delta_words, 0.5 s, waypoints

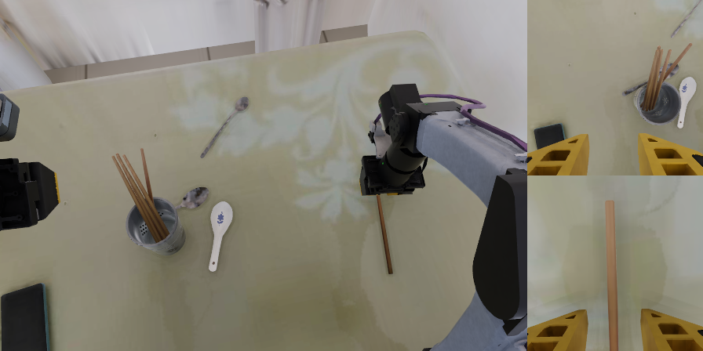R 231 683 270, 0 100 -2, 100 0 2, 30. L -271 395 156, -3 89 45, 99 -2 11, 28. Camera 698, 0 92 40, 100 0 0

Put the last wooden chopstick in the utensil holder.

R down 6 tipaway 1 close 4 L right 0 tipaway 0
